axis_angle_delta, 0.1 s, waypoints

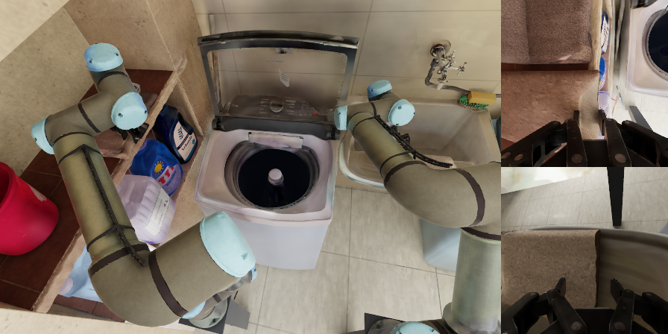R 634 -306 109, -30 -36 -88, -12 93 -34, 71. L 386 570 429, 0 30 -95, 1 -95 -30, 31. Camera -52 -3 1047, 51 22 -83, 21 -97 -13

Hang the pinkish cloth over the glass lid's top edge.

right position: 0.0 0.0 0.0; rotation: -0.78 0.47 -0.42 0.4; gripper: 7.0
left position: 0.0 0.0 0.0; rotation: -0.92 -0.36 -0.13 0.7; gripper: 0.0
